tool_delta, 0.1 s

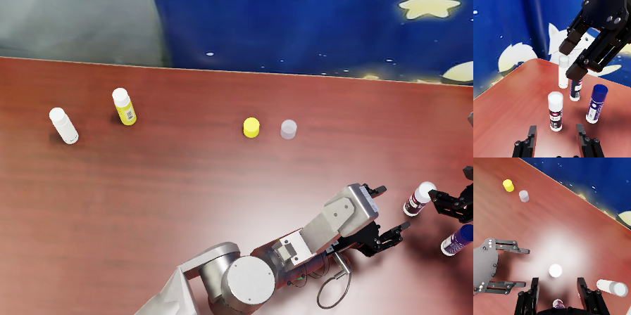R 286 797 269, -32 82 47, 83 0 55, 52. L 214 870 256, 83 34 45, 48 0 -88, 52. Camera 966, 0 93 36, 100 0 0

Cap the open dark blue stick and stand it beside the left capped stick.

done
